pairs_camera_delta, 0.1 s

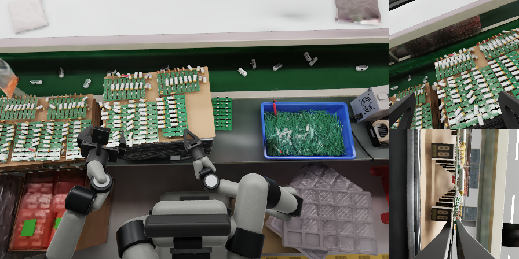R -34 10 1111, -42 -83 37, -6 -38 -92, 5. L -273 3 826, 2 -75 66, 95 21 21, 89. Camera 1337, -1 -31 -95

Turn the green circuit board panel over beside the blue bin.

R: position x=-1 y=-2 z=-6 rotation rx=+1.7 ry=-1.0 rz=+0.4 grip=-5
